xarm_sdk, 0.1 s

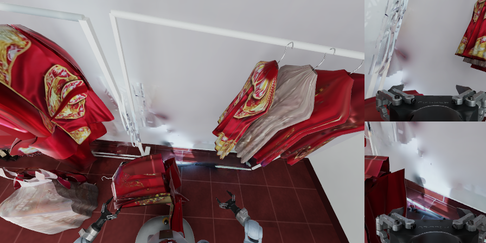R 303 -437 739, 75 33 -57, 41 -91 1, 104. L 303 344 740, 80 -61 3, -59 -76 29, 104. Camera 208 13 1922, 55 -13 -83, -7 -99 11
right.set_servo_cartesian([303.5, -437.0, 738.8, 179.3, -54.9, 24.7])
right.set_gripper_position(850)
left.set_servo_cartesian([303.3, 344.2, 740.2, 84.9, -72.8, 57.6])
left.set_gripper_position(850)

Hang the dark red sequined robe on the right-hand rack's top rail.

left.set_servo_cartesian([295.4, 318.3, 732.0, 73.0, -59.4, 67.4])
